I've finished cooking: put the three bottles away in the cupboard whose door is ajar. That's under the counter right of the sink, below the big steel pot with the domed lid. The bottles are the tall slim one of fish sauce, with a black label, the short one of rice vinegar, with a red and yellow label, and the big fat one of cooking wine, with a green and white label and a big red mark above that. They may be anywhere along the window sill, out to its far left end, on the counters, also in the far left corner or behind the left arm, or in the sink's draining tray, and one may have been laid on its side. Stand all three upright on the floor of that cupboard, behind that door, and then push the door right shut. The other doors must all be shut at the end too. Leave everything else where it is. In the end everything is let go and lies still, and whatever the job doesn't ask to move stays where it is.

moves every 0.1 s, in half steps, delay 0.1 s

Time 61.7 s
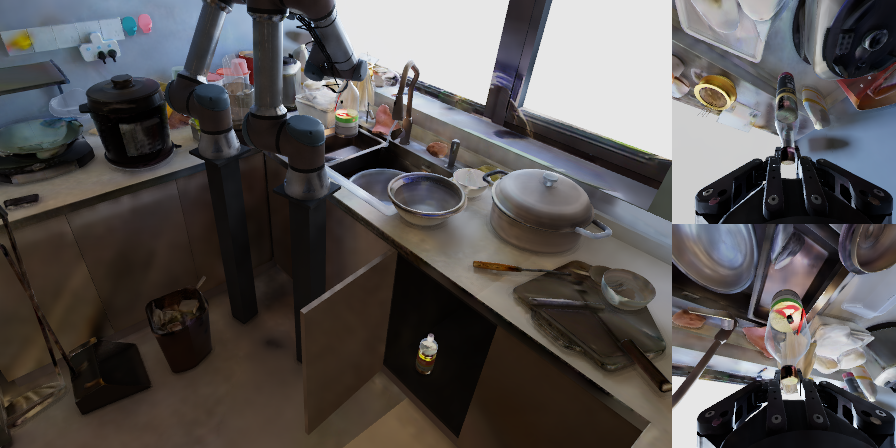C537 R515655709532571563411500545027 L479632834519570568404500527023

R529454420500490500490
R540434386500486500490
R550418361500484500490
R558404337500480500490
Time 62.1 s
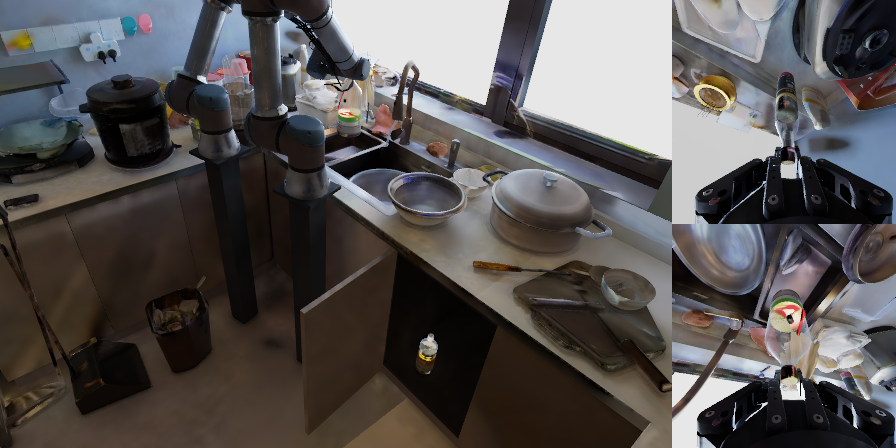C537 R519649699529571565409500541027 L479633834519571568404500527023

R563394322500478500490
R564390313500478500490
R564388309500478500490
R563390305502478499490
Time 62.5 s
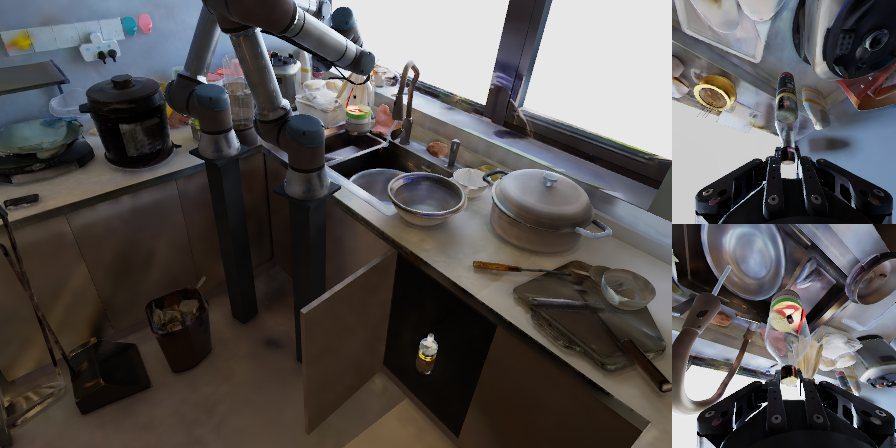C537 R528636677523571566406500533027 L479633834519571568404500527023

R562392303502480499490
R560394299504482499490
R558400298504484500490
R557410290504488500490
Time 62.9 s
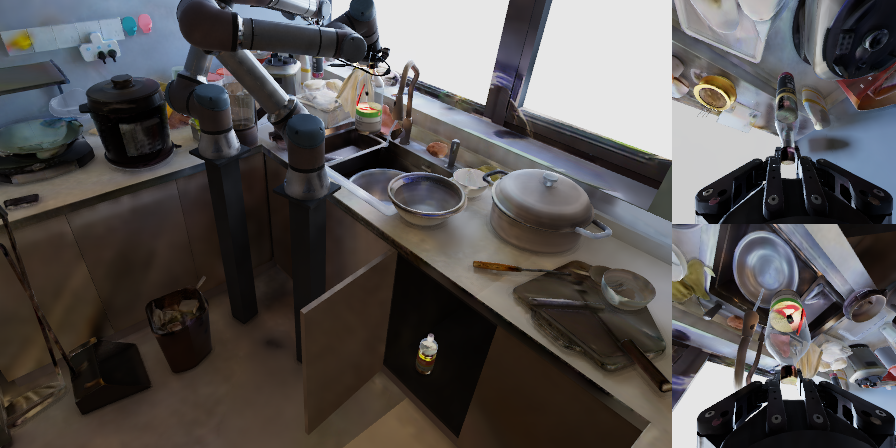C537 R537624651517572567403500524027 L479633834519571568404500527023

R556416282504490500490
R555426269506494500490
R555434256506496498490
R549448248506502498490 L503486490
